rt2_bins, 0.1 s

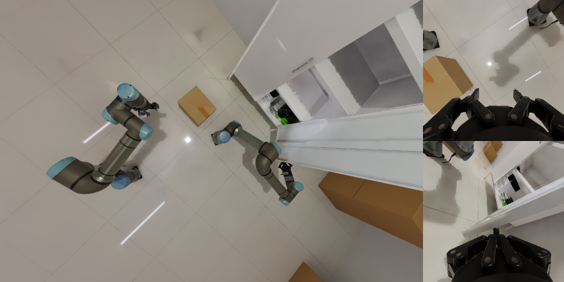R -443 -953 258, 81 -40 -42, 11 -61 78, 0. L 405 7 398, 0 0 -100, 24 97 0, 87. Camera 100 -156 1301, -8 -17 -98, -38 -90 19

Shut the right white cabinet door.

0 132 131 128 128 129 131 255 128 128 128 128 128 128 0
